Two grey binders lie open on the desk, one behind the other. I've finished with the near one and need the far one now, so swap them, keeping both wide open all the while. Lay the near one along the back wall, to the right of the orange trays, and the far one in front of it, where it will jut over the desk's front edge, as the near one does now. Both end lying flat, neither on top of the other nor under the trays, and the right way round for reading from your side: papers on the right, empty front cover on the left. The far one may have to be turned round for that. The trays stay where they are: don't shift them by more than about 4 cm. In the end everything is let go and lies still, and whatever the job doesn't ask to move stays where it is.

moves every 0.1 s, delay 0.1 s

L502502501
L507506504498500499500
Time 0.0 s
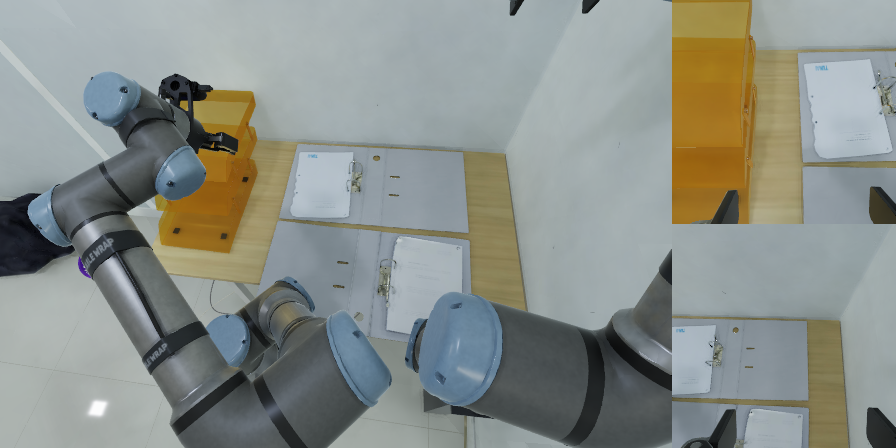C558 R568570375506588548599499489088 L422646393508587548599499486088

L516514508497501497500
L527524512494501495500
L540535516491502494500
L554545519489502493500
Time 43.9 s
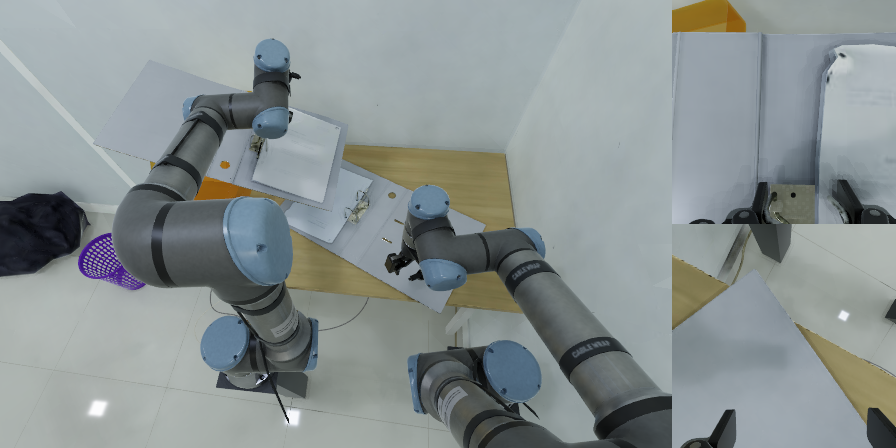C558 R536720348500600501407500464088 L430679445469589532592536489051

L466493485
L483497492
L492499496
L497500498
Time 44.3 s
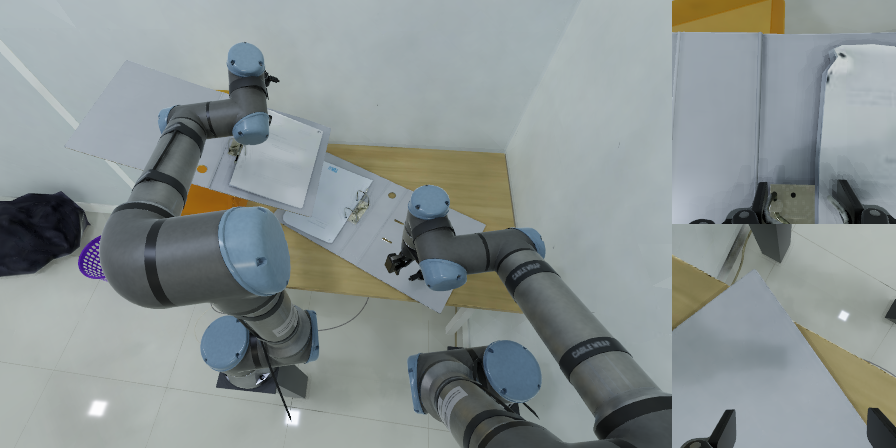C558 R536720348500600501407500464088 L422677442468589533592537489051

hold
hold
hold
hold
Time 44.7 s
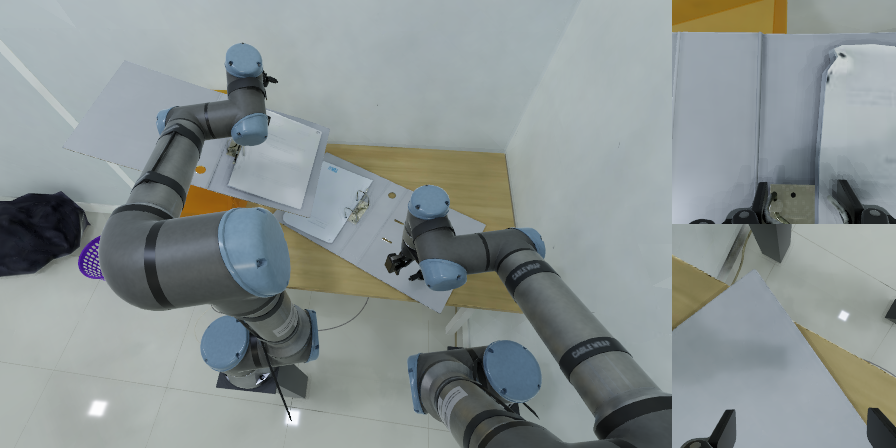C558 R536720348500600501407500464088 L421677442468589533592537489051

hold
R500500501500499500500
R499499504499496500500
R498497508500493500500
R497495514500488500500
R495492519500484500500
R494491525500479500500
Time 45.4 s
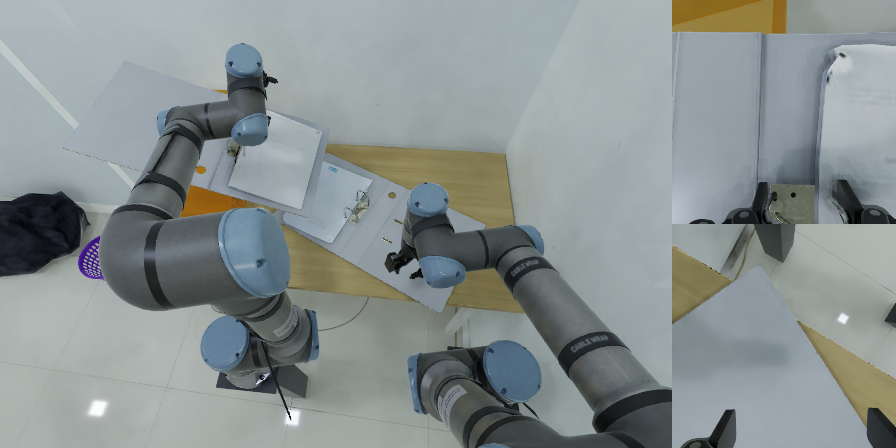C558 R536720350500600500409500458088 L422677442468589533592537489051

R492489531500475500500
R491489536500470500500
R489488542500467500500
R487489546500463500500
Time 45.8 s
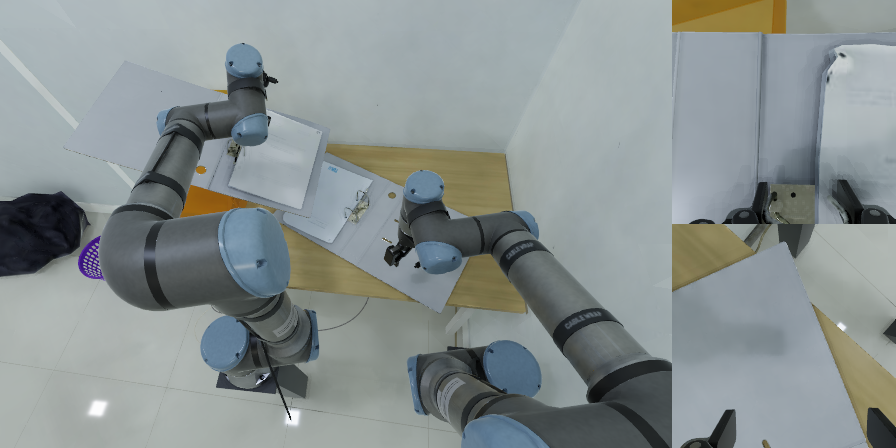C558 R534718357500600500421500439088 L422677442468589533592537489051

R485490550500460500500
R484491554500458500500
R482493557500455500500
R481495559500454500500
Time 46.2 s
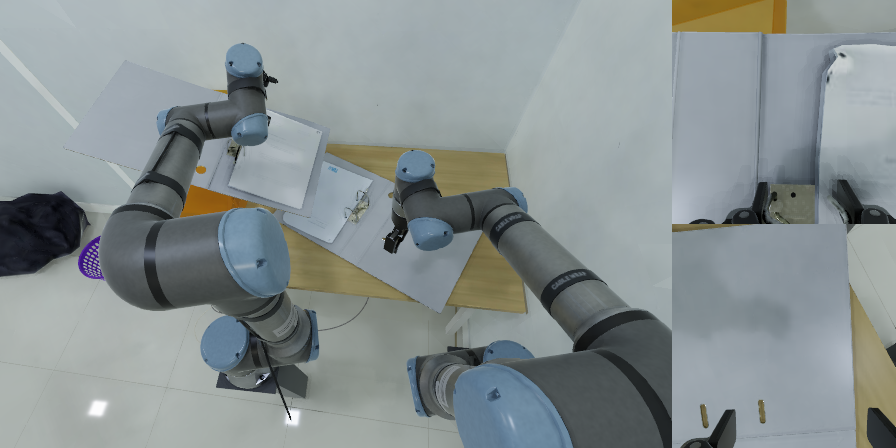C558 R531715369500600500445500416088 L422677442468589533592537489051

R479497561500452500500
R478500562500451500500
R477503562500450500500
R476505562500450500500
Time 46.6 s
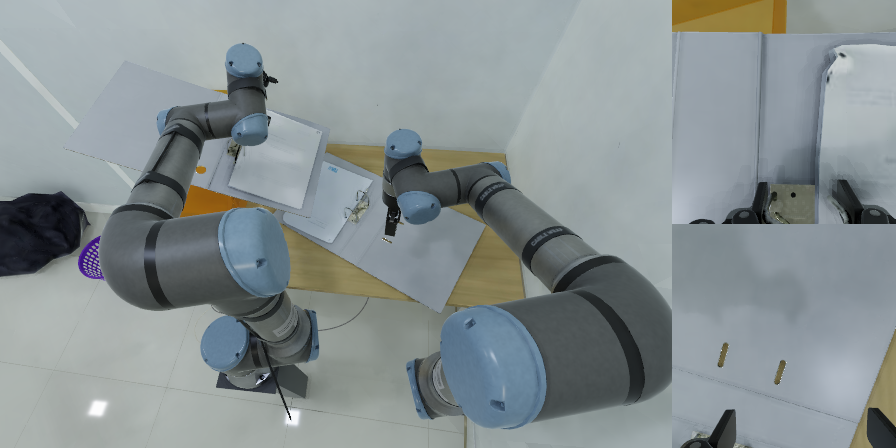C558 R526715383500600500483500402088 L422677442468589533592537489051

R475508561500451500500
R475511560500452500500
R474513558500453500500
R475515556500454500500
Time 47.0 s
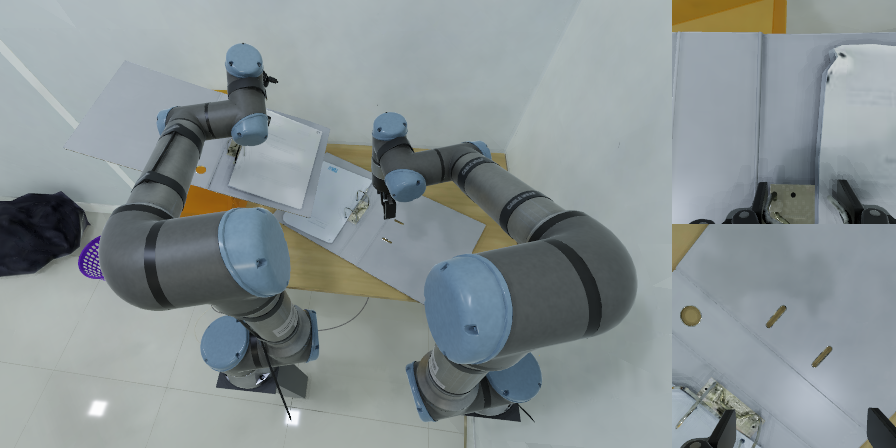C558 R520717398500600499523499403088 L422677442468589533592537489051

R475517553500456500500
R476518549500458500500
R477518546500461500500
R479518541500464500500
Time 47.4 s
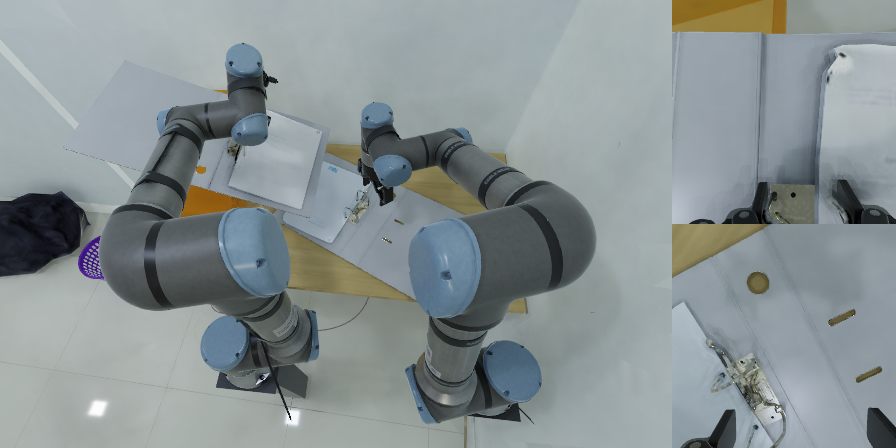C558 R514721410500600499557499418088 L422677442468589533592537489051

R481517537500468500500
R483516532500472500500
R486514527500477501500
R488511521500481501500
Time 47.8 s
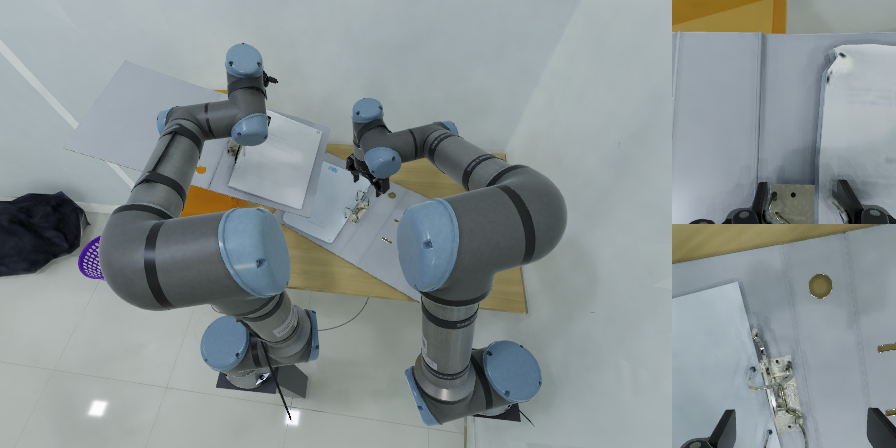C558 R509725419501600499576499435088 L422677442468589533592537489051

R491508515500487501500
R494505510500491500500
R497502506501495500500
R498501503
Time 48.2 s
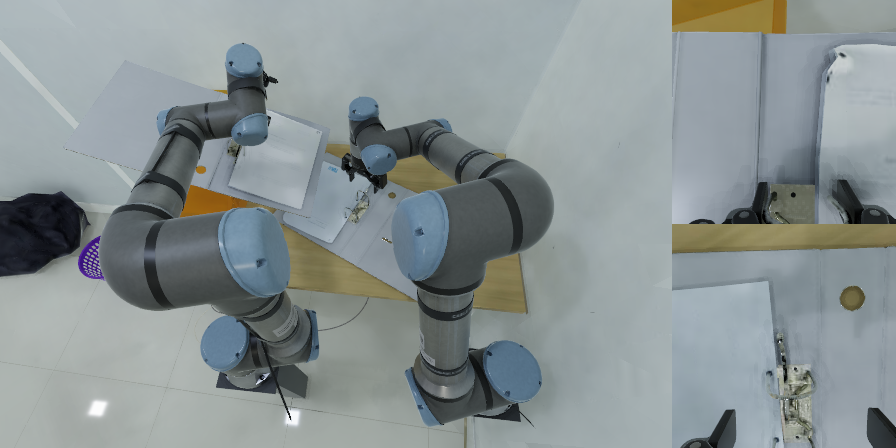C558 R507727422500600499583499444088 L422677442468589533592537489051

R499500502
hold
hold
hold
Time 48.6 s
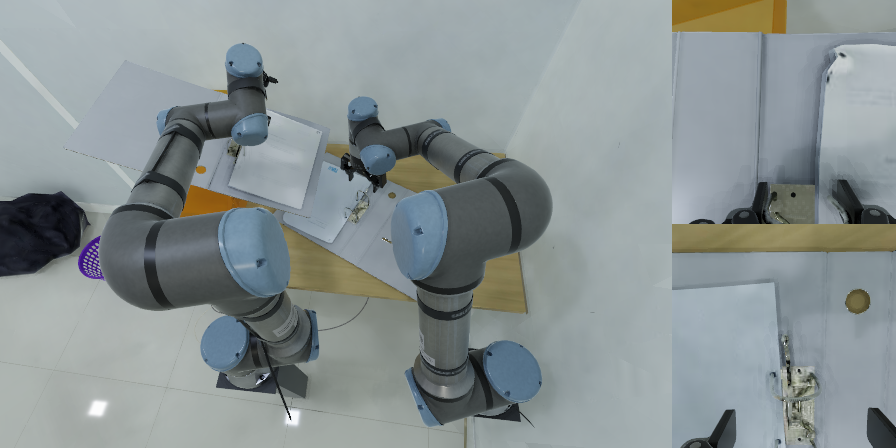C558 R507727422500600500583500444088 L422677442468589533592537489051

hold
R500506500
R499512500
R498518500
R497521500
R497518499
R498519499499500500493
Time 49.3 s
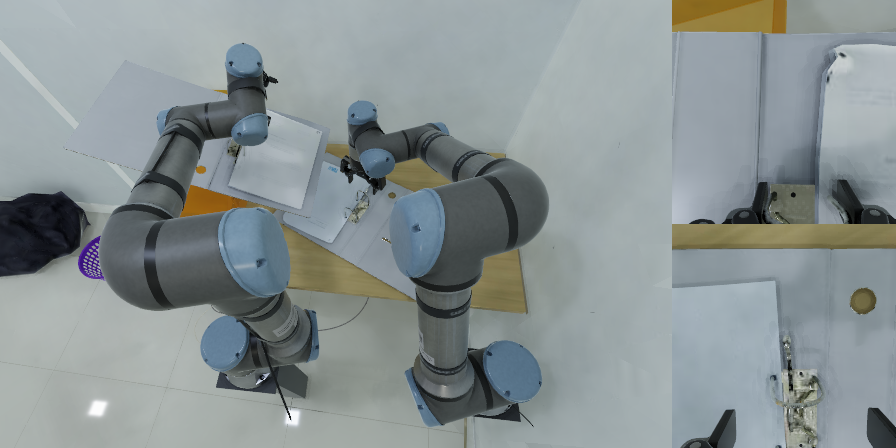C558 R507731422500600500583500445088 L422677442468589533592537489051

R499520499499500500493
R500522500500500500493
R500523500
R500523500
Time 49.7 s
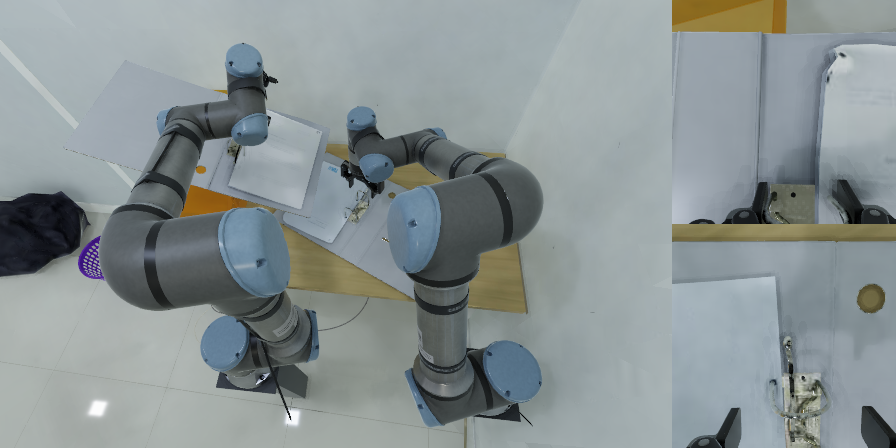C558 R506736422500600500583500445081 L422677442468589533592537489051

R500519500
R500517500500500500489
R500516500500500500489
R500516500500500500489
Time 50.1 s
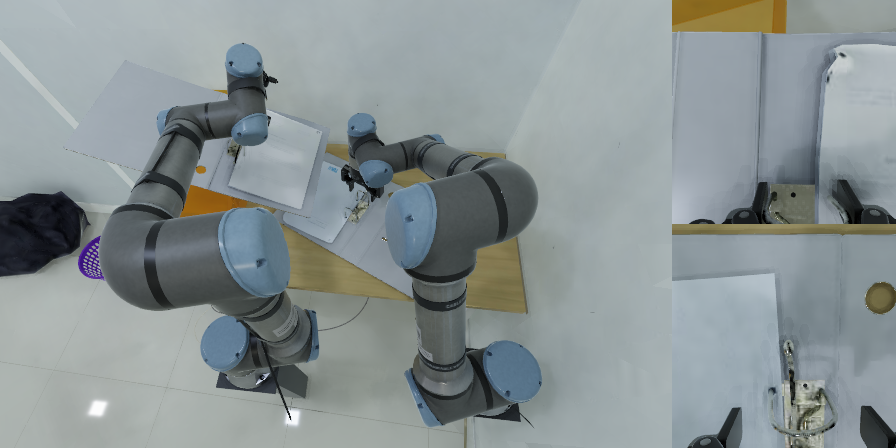C558 R506741422500600500583500445081 L422677442468589533592537489051

R500515500
R500514500
R500513500
R500512500
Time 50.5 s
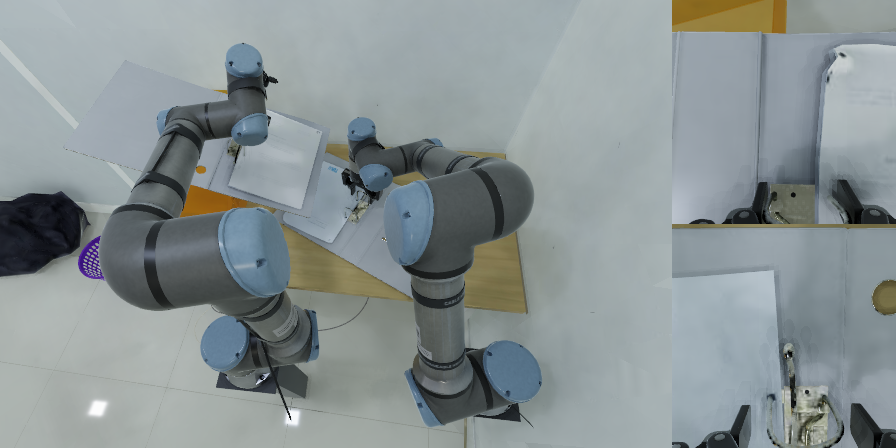C558 R506744422500600500583500445070 L422677442468589533592537489051

R500511500
R500508500
R500505500
R500502500499500500460
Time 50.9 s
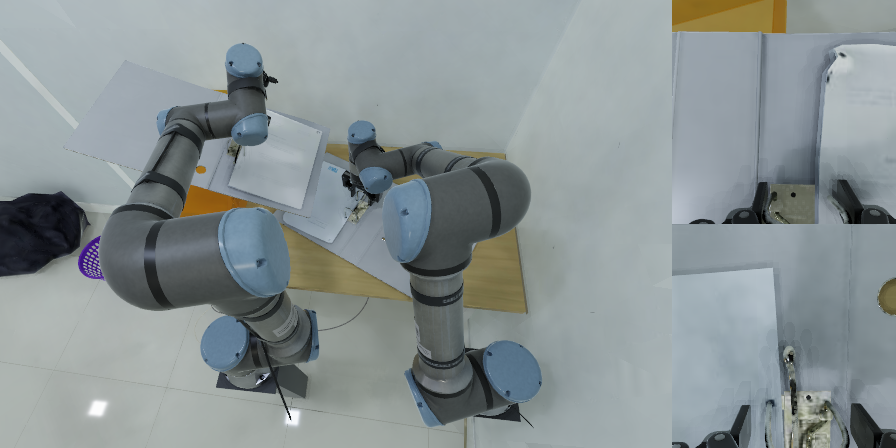C558 R506747422500600500583500445070 L422677442468589533592537489051

R500500500499500500460
R500499500499500500460
R500498500
R500497500500500500460
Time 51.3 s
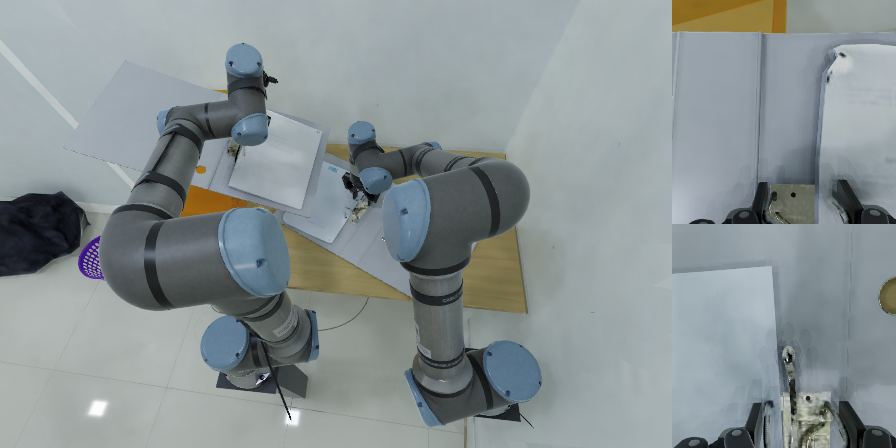C558 R506747422500600499583499445050 L422677442468589533592537489051

R500496501500500500460
R500492501500500500460
R500488501500500500460
R500484501
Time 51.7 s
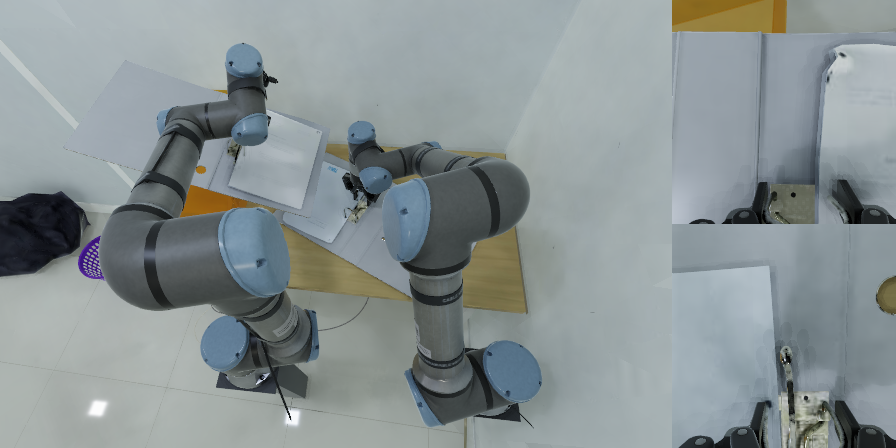C558 R506747422500600499583499445051 L422677442468589533592537489051

R499481502
R499484502
R499488502
R499491502
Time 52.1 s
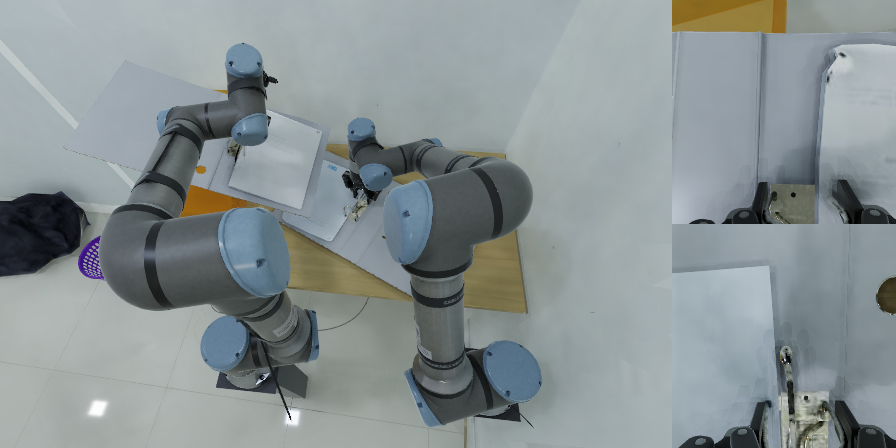C558 R506744422501600499583499445051 L422677442468589533592537489051

R500493502
R500495501
R500497501
R500498501
